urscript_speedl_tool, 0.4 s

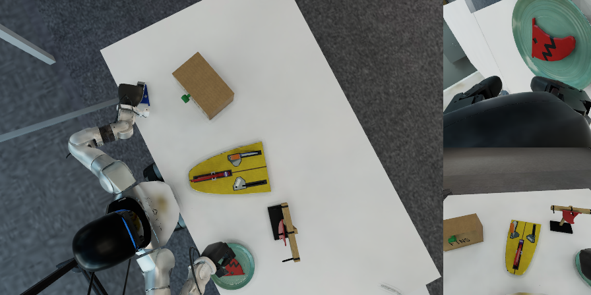R 18 946 -377, 49 52 -69, 4 78 62, 35, tips -24 60 122, -24 109 123, -53 48 55. L -329 1037 249, 4 99 12, 38 -13 92, 17, tips 22 71 119, 28 105 118, 58 47 55. Camera 1049, 0 100 4, 100 0 0

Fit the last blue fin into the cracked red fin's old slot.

speedl(in_tool([0.000, 0.000, 0.000, 0.00, 0.00, 0.00]), a=5) # right
rq_move(147) # right
set_thumb([0.000, 0.000, 0.000]) # right
set_index([0.000, 0.000, 0.000]) # right
set_middle([0.000, 0.000, 0.000]) # right
speedl(in_tool([0.022, -0.011, -0.001, 0.01, 0.03, -0.22]), a=5) # left
rq_move(210) # left
set_thumb([0.000, 0.000, 0.000]) # left
set_index([0.000, 0.000, 0.000]) # left
set_middle([0.000, 0.000, 0.000]) # left
